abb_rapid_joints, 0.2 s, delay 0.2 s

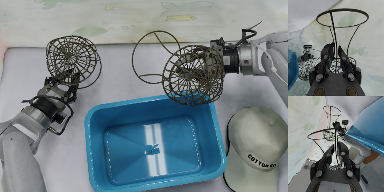R joints -22 -59 25 -53 76 51 52, 530 -61 235, 5 94 -35, -86 -14 -49, 8. L joints 73 -97 -112 -84 -56 52 -7, 552 216 157, 83 -49 -26, 54 80 25, 8. Camera 239 29 919, 30 -1 -95, -2 -100 0
T_ROB_R: MoveAbsJ [-21.6,-59.1,25.3,-52.7,76.1,51.2,51.5], vmax, fine, tool0;
T_ROB_R: g_MoveTo 8.0;
T_ROB_L: MoveAbsJ [73.4,-97.1,-111.6,-84.2,-56.4,51.8,-6.5], vmax, fine, tool0;
T_ROB_L: g_MoveTo 8.4;

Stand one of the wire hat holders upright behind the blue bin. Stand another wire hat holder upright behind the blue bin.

T_ROB_R: MoveAbsJ [-25.2,-58.2,27.3,-53.7,100.6,55.6,25.7], vmax, fine, tool0;
T_ROB_R: g_MoveTo 0.0;
T_ROB_L: MoveAbsJ [66.0,-103.1,-116.7,-79.0,-65.1,53.9,14.9], vmax, fine, tool0;
T_ROB_L: g_MoveTo 0.0;
